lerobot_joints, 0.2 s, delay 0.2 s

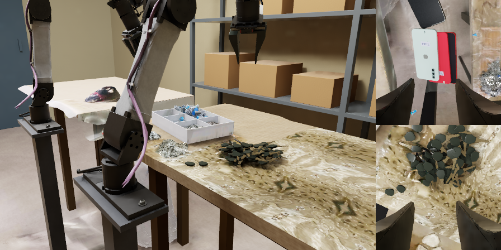R joints 2 115 134 -92 -9 -34, 386 -283 248, 26 16 -95, 60 -80 4, 40. L joints -13 95 101 -69 -3 -6, 353 226 236, 46 -4 -89, -11 -99 -1, 40. Camera -233 -812 310, 60 75 -29, 78 -62 0
{"right_j1.pos": 1.7, "right_j2.pos": 115.4, "right_j3.pos": 133.5, "right_j4.pos": -92.3, "right_j5.pos": -8.7, "right_j6.pos": -34.4, "right_grip.pos": 46, "left_j1.pos": -12.8, "left_j2.pos": 95.2, "left_j3.pos": 101.5, "left_j4.pos": -69.1, "left_j5.pos": -3.4, "left_j6.pos": -5.6, "left_grip.pos": 46}

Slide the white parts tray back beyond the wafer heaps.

{"right_j1.pos": 10.5, "right_j2.pos": 129.8, "right_j3.pos": 138.4, "right_j4.pos": -87.6, "right_j5.pos": -13.5, "right_j6.pos": -56.8, "right_grip.pos": 45, "left_j1.pos": -29.4, "left_j2.pos": 100.2, "left_j3.pos": 89.1, "left_j4.pos": -52.5, "left_j5.pos": -11.5, "left_j6.pos": -20.5, "left_grip.pos": 45}
